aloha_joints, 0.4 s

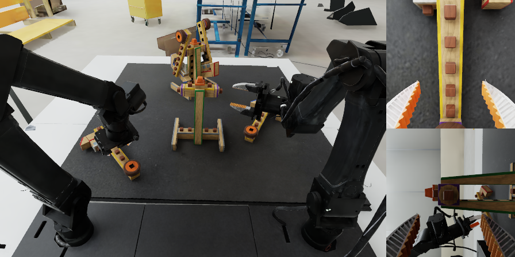R joints 4 106 34 68 -69 87, 361 -127 205, 36 93 0, 1 0 -100, 64. L joints -20 80 39 -37 -21 -63, 251 252 83, 30 27 -92, 69 -72 1, 63. Camera -218 11 557, 77 0 -64, 1 -100 1
[-0.348, 1.397, 0.675, -0.644, -0.375, -1.100, 0.70, 0.071, 1.842, 0.597, 1.191, -1.208, 1.518, 0.71]

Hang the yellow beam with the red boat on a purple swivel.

[-0.354, 1.417, 0.674, -0.634, -0.406, -1.100, 0.70, 0.094, 1.898, 0.699, 1.132, -1.271, 1.529, 0.71]
